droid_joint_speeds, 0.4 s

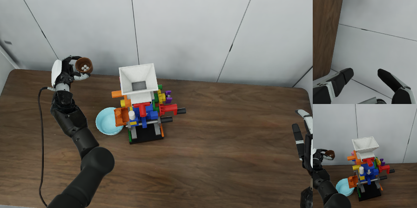R joints 8 -60 -24 -28 -30 5 -11, 392 -408 375, 90 11 -43, 39 24 89, 39, tips -6 127 182, -7 184 178, -16 123 108, -30 128 112, -51 130 118. L joints -59 -5 63 19 84 8 -34, 655 278 163, 55 -70 -46, 83 52 21, 63, tips 52 119 170, 48 202 164, 39 129 100, 54 131 101, 76 130 103. Camera 102 -56 1005, 44 4 -90, 8 -100 0

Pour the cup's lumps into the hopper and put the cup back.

[0.00, 0.00, 0.00, 0.00, 0.00, 0.00, 0.00, 0.54, 0.000, 0.000, 0.000, 0.000, 0.000, 0.000, 0.000, 0.000, 0.000, 0.000, 0.000, 0.000, 0.000, 0.000, 0.000, -0.23, 0.11, -0.15, -0.04, -0.10, -0.19, -0.21, 0.83, 0.000, 0.000, 0.000, 0.000, 0.000, 0.000, 0.000, 0.000, 0.000, 0.000, 0.000, 0.000, 0.000, 0.000, 0.000]
